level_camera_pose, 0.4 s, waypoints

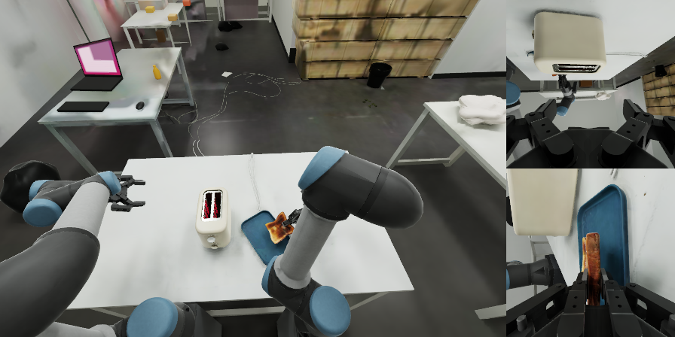R 147 896 449, -81 50 -30, 44 86 24, 14. L -423 670 463, 85 44 28, -28 -7 96, 85. Camera 973, -1 75 66, 100 1 0
R537724362419550470544586524014 L394667366585544528472493596085

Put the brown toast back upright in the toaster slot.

R532706363429567476562575524013
